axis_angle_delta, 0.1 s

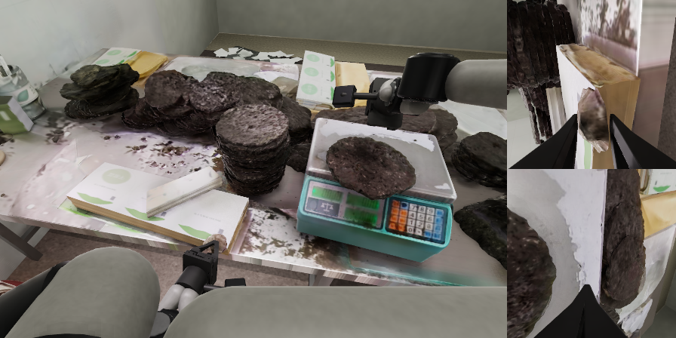R 574 -231 283, 60 -15 -79, 76 -19 62, 0. L 348 155 52, 88 -28 -38, -36 12 -93, 26. Base. Camera 62 60 628, 70 0 -72, 0 -100 0

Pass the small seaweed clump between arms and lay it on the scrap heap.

right position: 0.0 0.0 0.0
left position: 0.0 -0.2 0.2; rotation: -0.80 -0.24 -0.55 0.4; gripper: 2.7
base: 0.0 0.0 0.0
